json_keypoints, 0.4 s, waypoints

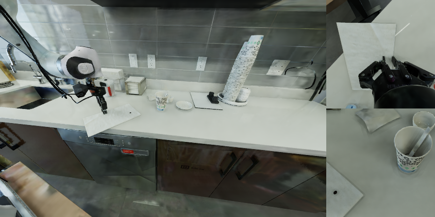R 487 82 16, -5 0 -100, 41 91 -2, 30. Camera 161 -459 374, 78 32 -53, 40 -92 3
{"arm": {"points": [493.3, 82.3, 136.3, 476.9, 59.2, 17.0, 497.7, 104.9, 15.9]}}

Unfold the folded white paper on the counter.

{"arm": {"points": [437.9, 110.4, 140.7, 435.3, 99.7, 20.8, 436.0, 119.7, 20.7]}}
